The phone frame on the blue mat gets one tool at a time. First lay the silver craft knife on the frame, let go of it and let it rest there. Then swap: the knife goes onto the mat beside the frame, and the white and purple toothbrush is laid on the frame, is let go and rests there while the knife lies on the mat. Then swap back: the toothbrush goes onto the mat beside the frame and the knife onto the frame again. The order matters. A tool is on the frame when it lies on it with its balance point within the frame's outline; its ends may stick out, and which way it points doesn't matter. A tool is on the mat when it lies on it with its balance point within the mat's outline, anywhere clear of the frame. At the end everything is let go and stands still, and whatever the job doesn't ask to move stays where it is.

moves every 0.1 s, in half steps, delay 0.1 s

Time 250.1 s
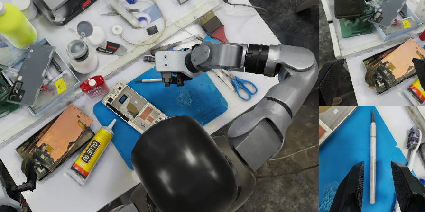C579 R504743315444583496492499600029e568690305 L422711259482559579597497525082e456708205

R493490496
R495494501
R495494501
R495494501
R495494501
R496496502
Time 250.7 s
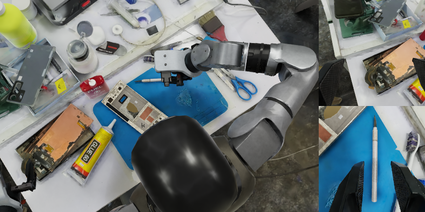C579 R504742314444582496492500600029e568689305 L422711259482559579597497525082e456708205

hold
hold
hold
hold
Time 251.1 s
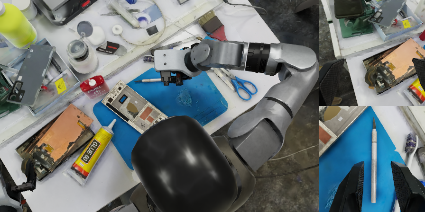C579 R503742315443582496492500600029e569688305 L422711259482559579597497525082e456708205

R515502514497510501500e510496495
R551504543497528501500e533482480
R584504565498540499500e547468468
R577496563502536501500e540468473
R534490540502520504500e518482485
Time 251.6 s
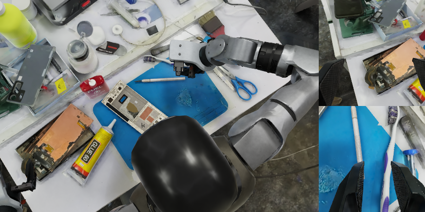C579 R516744323445583506512500599029e574686302 L422711259482559579597497525082e456708205

R507490516502506504500
hold
hold
hold
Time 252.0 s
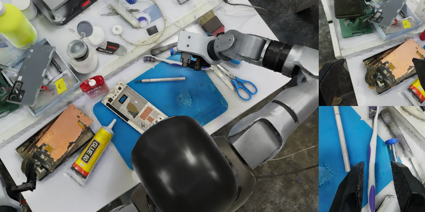C579 R516742325444582509514499599029e575684301 L422711259482559579597497525082e456708205

R504502498
hold
hold
hold
hold
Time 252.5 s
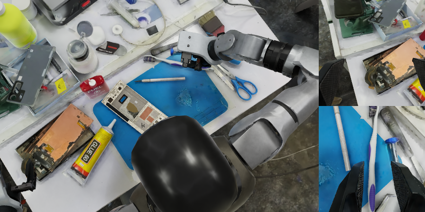C579 R517742325444582509515500599029e575684301 L422711259482559579597497525082e456708205

R496516495
R494532491500502500500
R495544492
R501548498
R502538501
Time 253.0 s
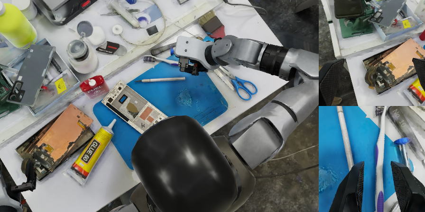C579 R515748323443582507515502599029e575688300 L422711259482559579597497525082e456708205

R503528502
R506518501
R504512500
R503508499498500499471
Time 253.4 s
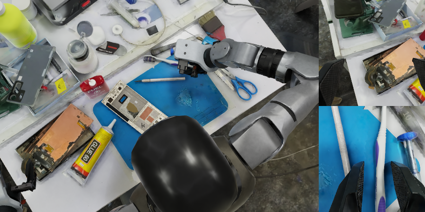C579 R515751323443582508515501599029e574690300 L422711259482559579597497525082e456708205

R501506498498500499471
R500506500501500498484
R503506502501500498491
R503506502501500498491
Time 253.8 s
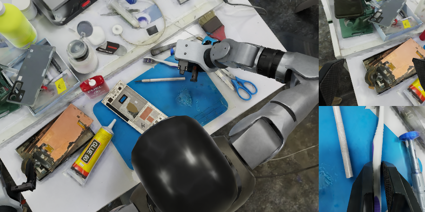C579 R515751323443582507515502599010e574691300 L422711259482559579597497525082e456708205

R502506501501500498491
R503494502
R503482502
R502464501
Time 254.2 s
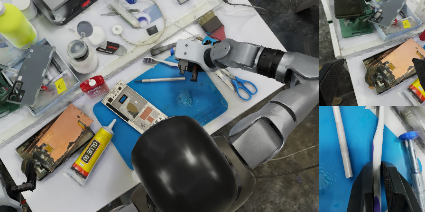C579 R516751324444583508515500599009e574689300 L422711259482559579597497525082e456708205

R495448497
R493462496
R493480496
R494492499
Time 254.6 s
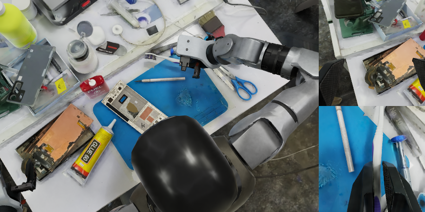C579 R516745323444583508515501599009e575686300 L422711259482559579597497525082e456708205

R496496500
R497496501
R497496501
R497496501
hold
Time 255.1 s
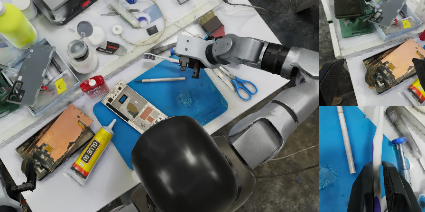C579 R516744323444582508515501599009e575685301 L422711259482559579597497525082e456708205

hold
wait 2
R491500488500484500491
R484500476500468500491
R480502467501456498491
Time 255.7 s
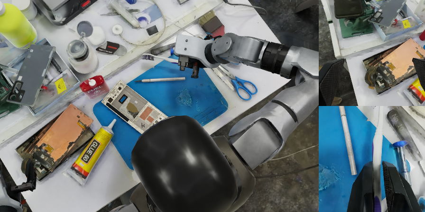C579 R514743323443582505511501599009e574685301 L422711259482559579597497525082e456708205

R481506463501454498491
R482506461501454498491
R482506461501452498491
R480506460501452498491
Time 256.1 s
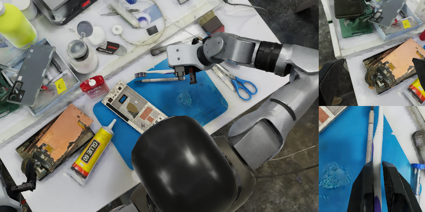C579 R509743316443581487479501598009e571687304 L422711259482559579597497525082e456708205

R480506460501452498491
R479508457499454497491
R479506454501454498491
R476506450502454497491
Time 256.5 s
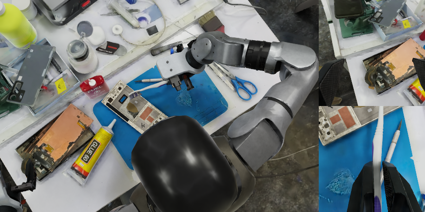C579 R504742309449581472452500588009e566689306 L422711259482559579597497525082e456708205

R475506449502454497491
R470506445499452497491
R470506442499452497491
R467510438501454498491
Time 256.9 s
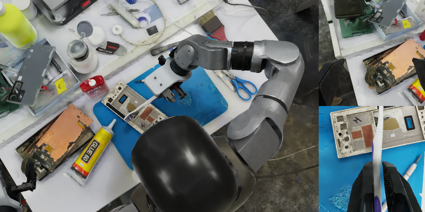C579 R499742301457581460432500573009e560692309 L422711259482559579597497525082e456708205

R465512434502454497491
R479512454502470497491
R487526471502482497491
R490540478502488497492
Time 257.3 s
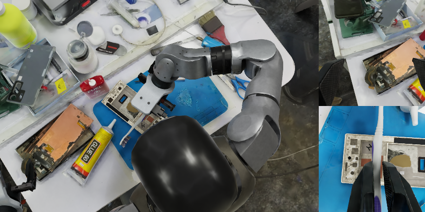C579 R493743291467581451417500556009e551695311 L422711259482559579597497525082e456708205

R490536482500490500491
R497526493
R501516498
R499512495
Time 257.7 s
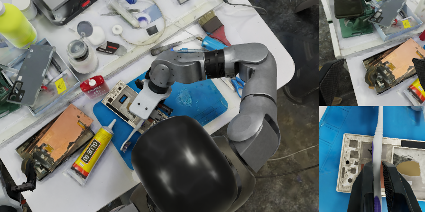C579 R492748289470581450415501552009e549698310 L422711259482559579597497525082e456708205

R500510493
R500508493
R500506496500498500522
R500504496500498500522
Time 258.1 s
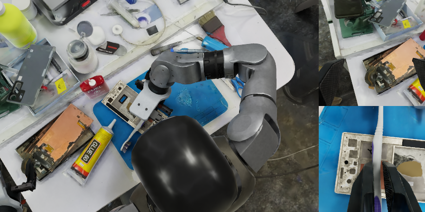C579 R492749289470581450415501552014e549698310 L422711259482559579597497525082e456708205

R499504495500498500516
R500504496
hold
hold
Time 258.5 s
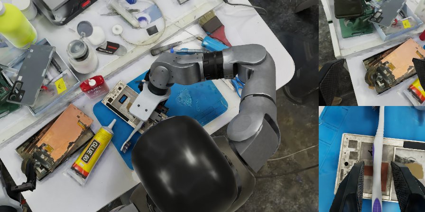C579 R492749289471581450414501552029e548698310 L422711259482559579597497525082e456708205

hold
R500488500
R500476500
R498454499
R497440498
R498454496
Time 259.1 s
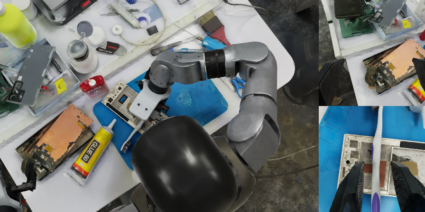C579 R492745289470582451414500552029e549697310 L422711259482559579597497525082e456708205

R498476496
R498490499
R497494501
R497494501
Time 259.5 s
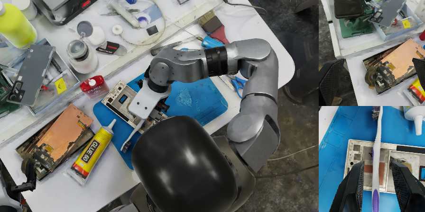C579 R492742289470582451414500552029e549695311 L422711259482559579597497525082e456708205

R497494501
R498496499
hold
hold
hold
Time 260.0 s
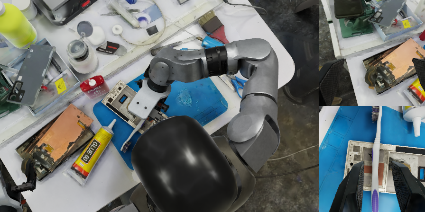C579 R491741289470582450414500552029e549695311 L422711259482559579597497525082e456708205

hold
R503514502
R505528503500502500500
R507540504
R507544504
R503536502
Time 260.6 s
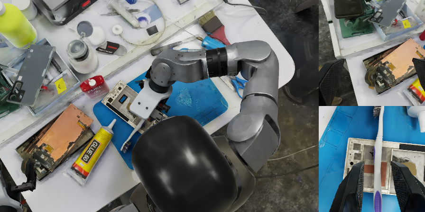C579 R492746289470581450415501553029e550697310 L422711259482559579597497524082e456708205

R504528500
R503520499
R504516498
R504510498501500498471
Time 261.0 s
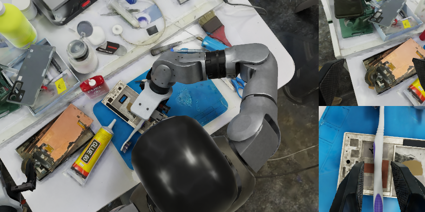C579 R492749289470581450415501553029e549698310 L422711259482559579597497524082e456708205

R504508498501500498471
R504506498501500498484
R504506498501500498492
R504506498501500498492
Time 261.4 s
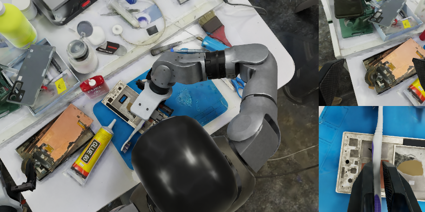C579 R492749289470581450415500553009e549698310 L422711259482559579597497524082e456708205

R504506498501500498492
R504494498
R505484499
R503464499
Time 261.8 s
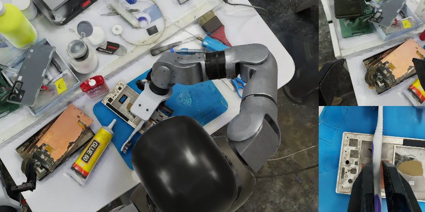C579 R493749289470582452415500553009e550697310 L422711259482559579597497524082e456708205

R497446501
R497456498
R498478496
R497490498
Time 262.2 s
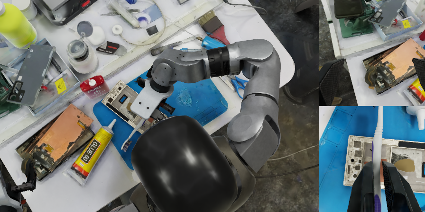C579 R493743289470582452415500553009e550695311 L422711259482559579597497524082e456708205

R497494501
R496494500
R496494500
R497494501
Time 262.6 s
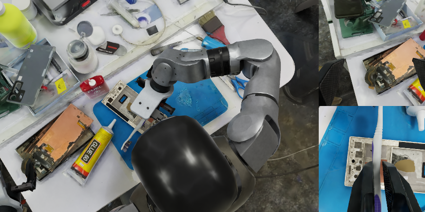C579 R493742289470582452415500553009e550695311 L422711259482559579597497524082e456708205

R497496501
hold
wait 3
R529500499500506500492
R559502499500512500492
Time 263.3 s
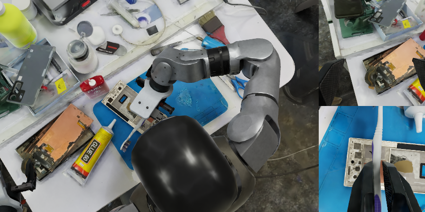C579 R493742290469582452416500554009e552694311 L422711259482559579597497524082e456708205

R579502494499516502492
R576498487498516503492
R572496485500514504492
R571502487500514504492
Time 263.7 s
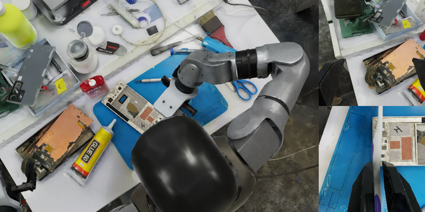C579 R509743290465583456423501564009e566688306 L422711259482559579597497524082e456708205

R571510487498516503492
R564512487498514503492
R541524490498510503492
R524538491498506503492
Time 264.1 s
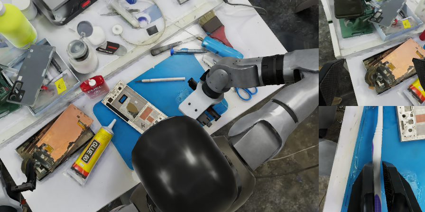C579 R520744289461582459429501570009e575682301 L422711259482559579597497524082e456708205

R516540496
R516532496
R513520494
R514518492
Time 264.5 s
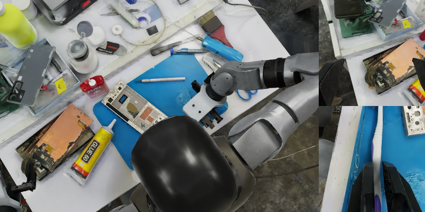C579 R521749289457581460430499572009e576683300 L422711259482559579597497524082e456708205

R514514492
R512512491
R512510491498500496522
R511510493498500496522
